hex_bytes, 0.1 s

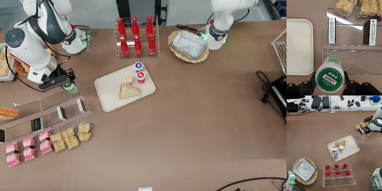R -439 721 370, 0 100 0, -90 0 -43, 55. Camera 949, -4 92 38, 100 4 0

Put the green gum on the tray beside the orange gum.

7E66968357FE80577AD1F
